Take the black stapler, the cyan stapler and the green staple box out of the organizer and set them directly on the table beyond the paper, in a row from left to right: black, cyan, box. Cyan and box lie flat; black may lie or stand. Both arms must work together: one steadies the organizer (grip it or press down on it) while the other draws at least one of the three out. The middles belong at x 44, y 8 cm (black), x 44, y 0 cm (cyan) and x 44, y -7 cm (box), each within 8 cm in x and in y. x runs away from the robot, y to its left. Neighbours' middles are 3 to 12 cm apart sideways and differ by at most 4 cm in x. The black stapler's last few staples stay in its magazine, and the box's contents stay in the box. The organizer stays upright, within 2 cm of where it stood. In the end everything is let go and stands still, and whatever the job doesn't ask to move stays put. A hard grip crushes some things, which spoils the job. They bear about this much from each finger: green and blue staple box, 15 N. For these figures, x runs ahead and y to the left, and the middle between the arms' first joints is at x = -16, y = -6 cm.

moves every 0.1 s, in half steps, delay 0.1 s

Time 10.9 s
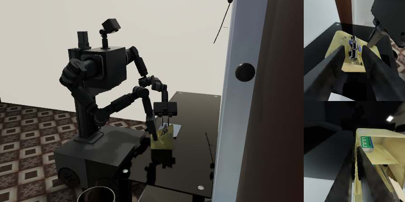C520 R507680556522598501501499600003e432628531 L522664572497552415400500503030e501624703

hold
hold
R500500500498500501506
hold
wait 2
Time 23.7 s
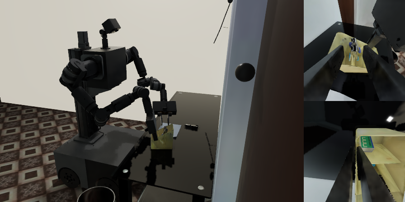C520 R507680556522598500501499600002e432628531 L521663573500553415400499499034e499627702

L499518479
L499518481
L499514485
L499506492500498500494
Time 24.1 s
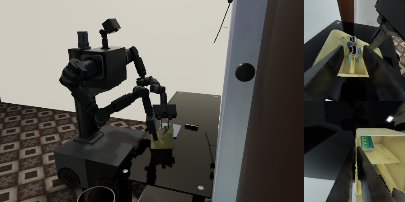C520 R507680556522598500501499600002e432628531 L521668568500553415400499499034e497624698

L499500498500498500494
L500500500500500500488
L500500500500500500488
L500498500500500500488
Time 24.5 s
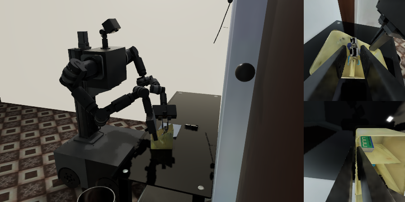C520 R507680556522598500501499600002e432628531 L521668567501553415400499498022e498623697

L500500500500500500489
L500500500500500500490
L500500500500500500494
L500500500500500500494
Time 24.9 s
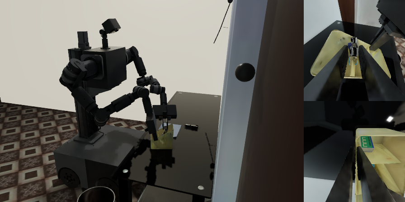C520 R507680556522598500501499600002e432628531 L521668568501553415400499498018e498623697

L501486502500500500494
L501472502500500500504
L500452504
L500434506
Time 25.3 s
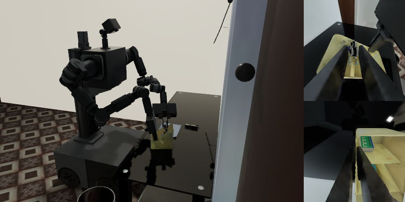C520 R507680556522598500501499600002e432628531 L521665568501553415400498498018e498623698

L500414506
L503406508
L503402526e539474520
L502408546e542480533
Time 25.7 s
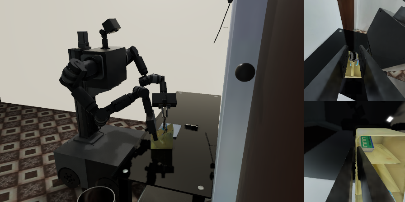C520 R507680556522598500501499600002e432628531 L521644570501552415400498498015e503620700

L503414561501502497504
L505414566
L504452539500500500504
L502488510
